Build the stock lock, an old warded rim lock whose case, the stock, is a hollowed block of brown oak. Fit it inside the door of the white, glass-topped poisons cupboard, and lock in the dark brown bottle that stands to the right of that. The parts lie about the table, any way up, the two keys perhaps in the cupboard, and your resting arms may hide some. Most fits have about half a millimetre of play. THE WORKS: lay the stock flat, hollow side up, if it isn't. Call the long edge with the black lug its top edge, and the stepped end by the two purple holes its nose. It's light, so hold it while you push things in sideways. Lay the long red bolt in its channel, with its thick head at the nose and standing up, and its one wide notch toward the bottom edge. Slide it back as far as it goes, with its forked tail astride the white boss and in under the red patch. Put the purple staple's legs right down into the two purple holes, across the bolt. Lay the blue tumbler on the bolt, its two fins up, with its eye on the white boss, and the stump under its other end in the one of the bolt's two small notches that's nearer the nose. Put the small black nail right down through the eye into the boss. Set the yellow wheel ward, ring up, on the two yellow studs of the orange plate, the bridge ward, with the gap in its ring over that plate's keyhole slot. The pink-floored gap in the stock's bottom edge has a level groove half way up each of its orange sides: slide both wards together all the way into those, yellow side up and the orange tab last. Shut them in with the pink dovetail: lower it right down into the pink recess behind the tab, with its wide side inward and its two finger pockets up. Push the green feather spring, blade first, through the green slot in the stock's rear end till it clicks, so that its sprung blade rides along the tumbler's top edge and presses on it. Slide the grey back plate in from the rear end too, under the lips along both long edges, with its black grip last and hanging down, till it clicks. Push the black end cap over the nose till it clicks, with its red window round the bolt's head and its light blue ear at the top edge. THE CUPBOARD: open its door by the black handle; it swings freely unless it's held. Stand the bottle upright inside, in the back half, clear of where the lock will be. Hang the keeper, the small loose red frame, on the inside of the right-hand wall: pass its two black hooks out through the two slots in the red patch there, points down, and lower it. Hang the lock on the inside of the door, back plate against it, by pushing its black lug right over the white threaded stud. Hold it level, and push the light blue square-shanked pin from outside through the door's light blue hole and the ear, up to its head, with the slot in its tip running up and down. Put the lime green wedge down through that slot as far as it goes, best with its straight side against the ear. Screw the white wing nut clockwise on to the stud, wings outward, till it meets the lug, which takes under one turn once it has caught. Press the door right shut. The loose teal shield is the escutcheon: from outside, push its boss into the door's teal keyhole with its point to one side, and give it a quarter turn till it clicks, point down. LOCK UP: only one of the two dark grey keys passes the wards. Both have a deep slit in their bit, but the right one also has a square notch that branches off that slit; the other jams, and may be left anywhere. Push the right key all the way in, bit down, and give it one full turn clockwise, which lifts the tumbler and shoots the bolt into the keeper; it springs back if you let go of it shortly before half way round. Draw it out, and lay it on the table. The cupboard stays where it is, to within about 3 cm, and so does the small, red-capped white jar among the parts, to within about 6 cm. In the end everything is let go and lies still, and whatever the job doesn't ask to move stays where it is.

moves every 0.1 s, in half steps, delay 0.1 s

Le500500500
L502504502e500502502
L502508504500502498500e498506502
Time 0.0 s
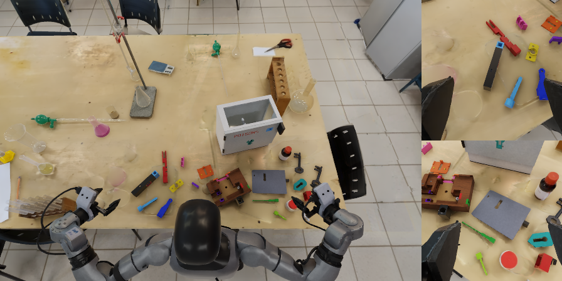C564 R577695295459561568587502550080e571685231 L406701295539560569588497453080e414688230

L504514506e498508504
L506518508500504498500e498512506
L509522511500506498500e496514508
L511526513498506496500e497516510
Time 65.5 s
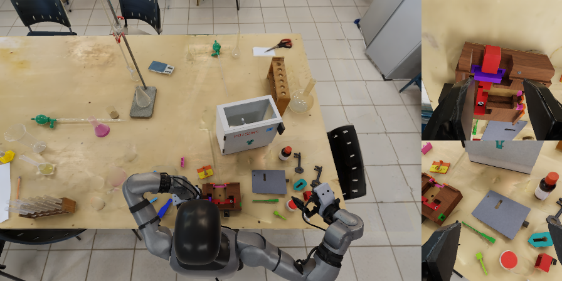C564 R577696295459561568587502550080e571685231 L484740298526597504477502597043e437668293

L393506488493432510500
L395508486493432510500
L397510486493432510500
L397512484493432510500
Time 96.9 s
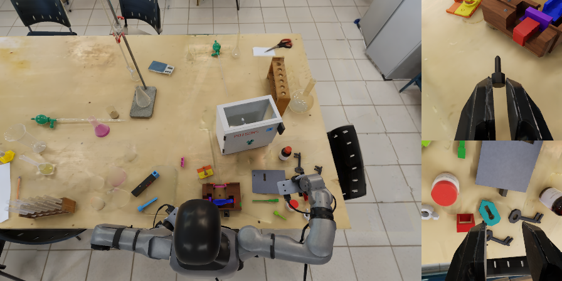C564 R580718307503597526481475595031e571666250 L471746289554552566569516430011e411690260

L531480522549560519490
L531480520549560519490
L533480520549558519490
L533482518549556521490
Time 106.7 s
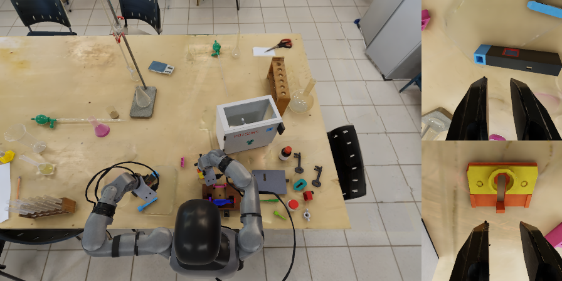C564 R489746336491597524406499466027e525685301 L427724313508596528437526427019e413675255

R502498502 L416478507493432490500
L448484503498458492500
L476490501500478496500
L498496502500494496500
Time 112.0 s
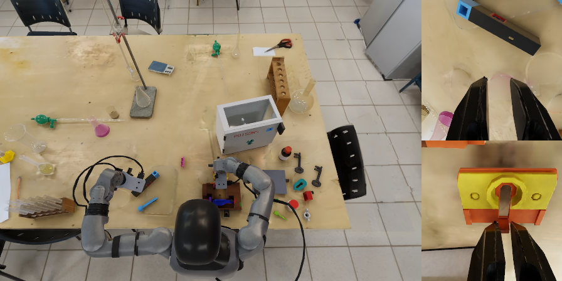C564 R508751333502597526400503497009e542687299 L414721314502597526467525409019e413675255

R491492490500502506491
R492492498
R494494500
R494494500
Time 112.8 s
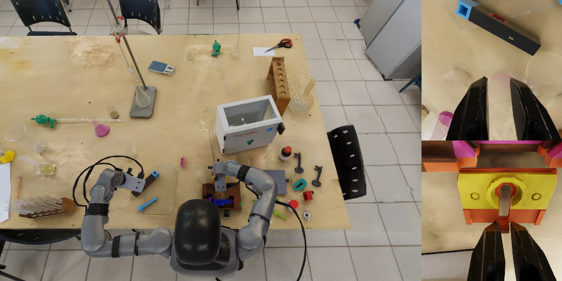C564 R507750331500597526400500499009e544688298 L414721314502597526467525409019e413675255

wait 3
R500502498
R502502496500502500491
R502504494
R502502494
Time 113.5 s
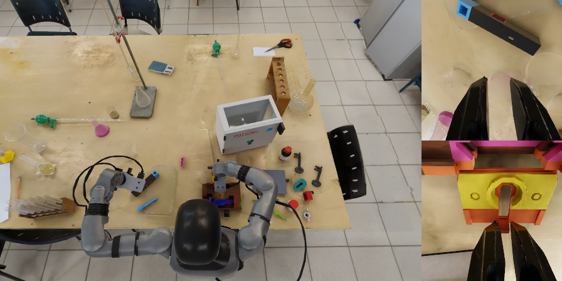C564 R507750331499597526400500499010e544688298 L414721314502597526467525409019e413675255

R500502494
R502500494
R502502494
R502502494
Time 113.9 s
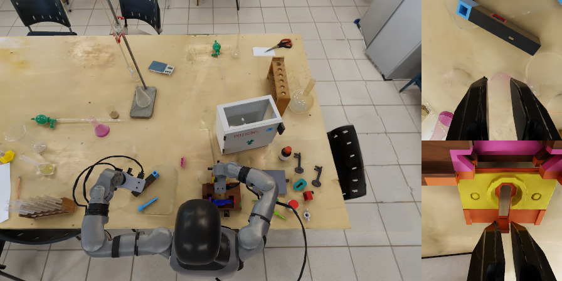C564 R507750330499597526400499500010e545688297 L414721314502597526467525409019e413675255

R500502494
R502500496
hold
R500500498
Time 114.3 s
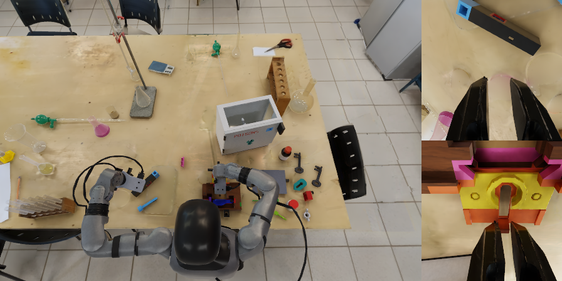C564 R507750329499597526400499500010e546688297 L414721314502597526467525409019e413675255

hold
hold
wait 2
R500502492
R501502488
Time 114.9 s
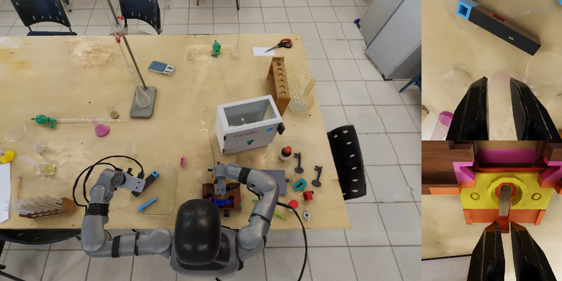C564 R507750328500597526400500500010e546688297 L414721314502597526467525409019e413675255

R501500482
R499500480
R501500480
R501500480
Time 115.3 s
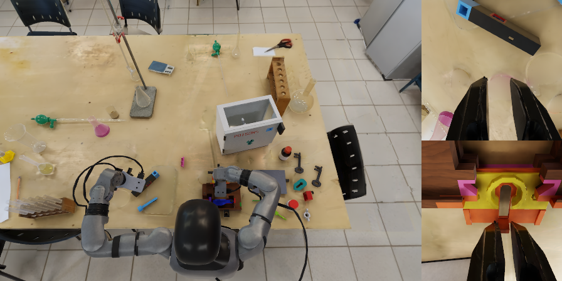C564 R507750325500597526400500500010e547689296 L414721314502597526467525409019e413675255

R501500482
R501500482
R499500484
R499500484
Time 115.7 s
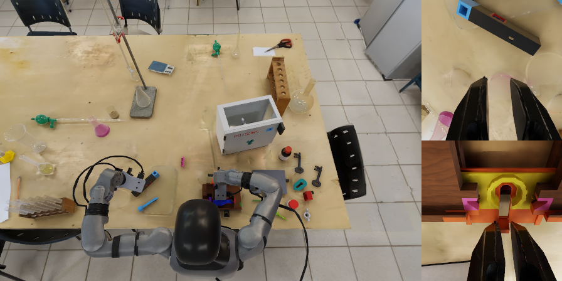C564 R507750322499597526400499500010e549689296 L414721314502597526467525409019e413675255

R501500490
R502500492
R502500496
hold
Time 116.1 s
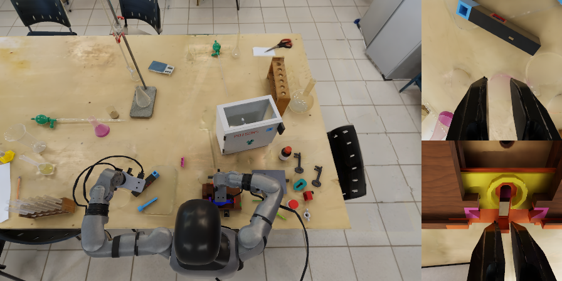C564 R507750320499597526400499500010e549689295 L414721314502597526467525409019e413675255

hold
hold
R500500500500500500514
R500500500500500500513
R500500500500500500510
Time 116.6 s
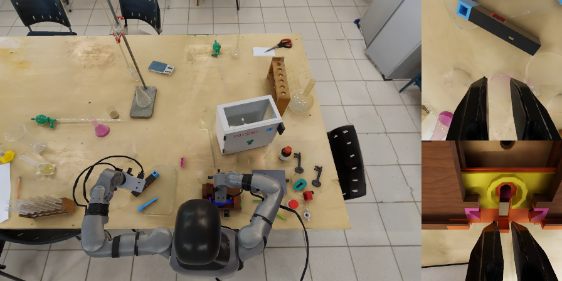C564 R507750320499597526400499500016e549689295 L414721314502597526467525409019e413675255

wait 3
R500500506
R499500514
R499500520
R495498522498498500500
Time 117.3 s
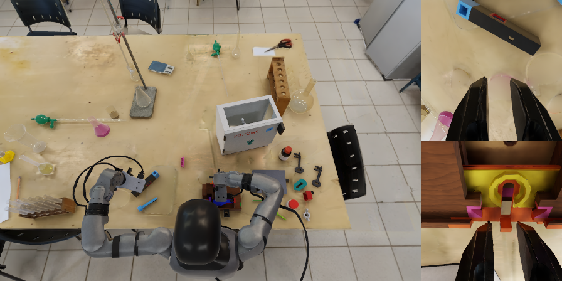C564 R507750321500597526400500500021e549689295 L414721314502597526467525409019e413675255

R497498514
R496500504
hold
hold
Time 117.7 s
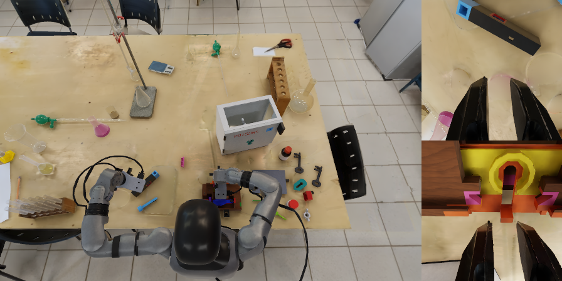C564 R507750324500597526400500499021e548689296 L414721314502597526467525409019e413675255

hold
R498500500500500500484
R498500500500500500484
R498500500500500500493
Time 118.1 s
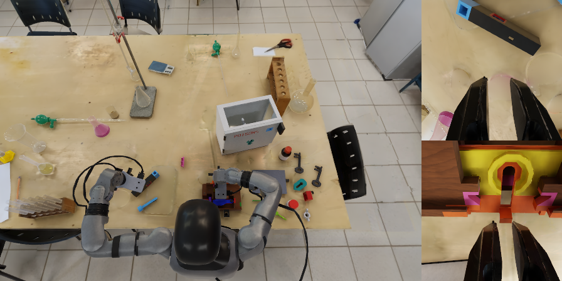C564 R507750324500597525400500499008e548689296 L414721314502597526467525409019e413675255

hold
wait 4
R499500490
R501500482
R502500474
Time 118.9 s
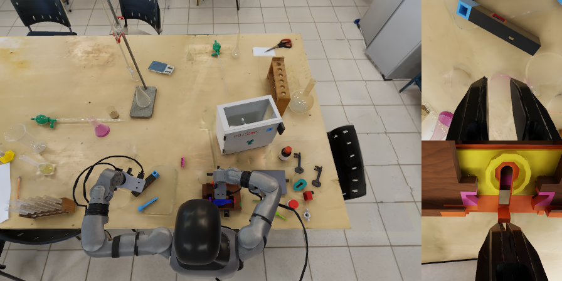C564 R506750323500597526400500499002e548689296 L414721314502597526467525409019e413675255

R504502470
R504502468
R502504468
R503502476
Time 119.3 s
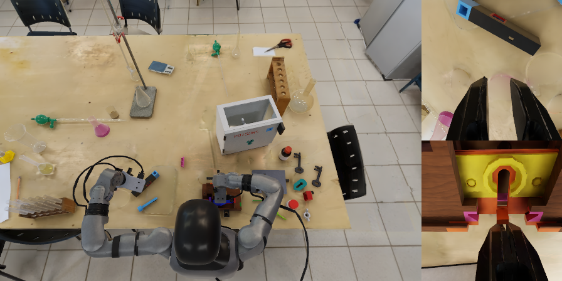C564 R506750318499597525400499500002e549689295 L414721314502597526467525409019e413675255

R503504480
R505504486
R505504486
R505504490
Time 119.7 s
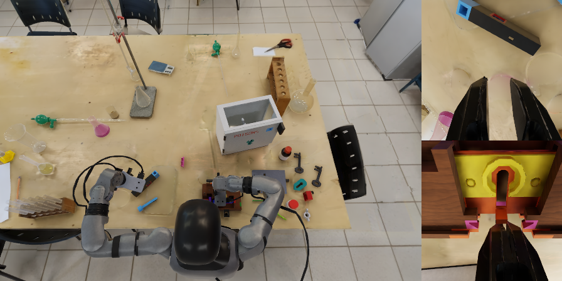C564 R506750316499597526400499500002e550690295 L414721314502597526467525409019e413675255

R506504492
R506504494
R506504494
R506504494
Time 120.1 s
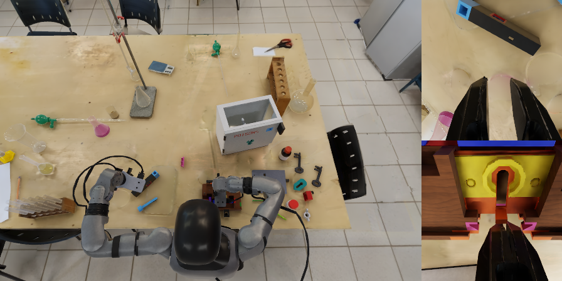C564 R506750316499597526400499500002e550690295 L414721314502597526467525409019e413675255

R504504496
R504504496
R502504496
R502502496
